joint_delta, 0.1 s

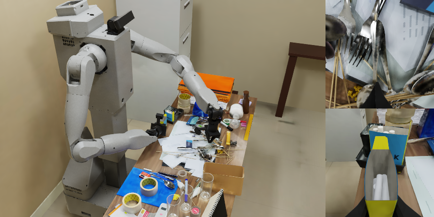R joints -6 -34 54 102 -14 -2 37, 320 114 39, 0 96 -29, 100 0 0, 25. L joints 63 22 -84 -66 -21 -13 77, 650 31 62, -6 -3 -100, -53 85 0, 0. Camera 890 -1451 1310, -28 78 -56, 94 34 0

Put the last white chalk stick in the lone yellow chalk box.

R500500500500500500500497 L498496497506496499492515
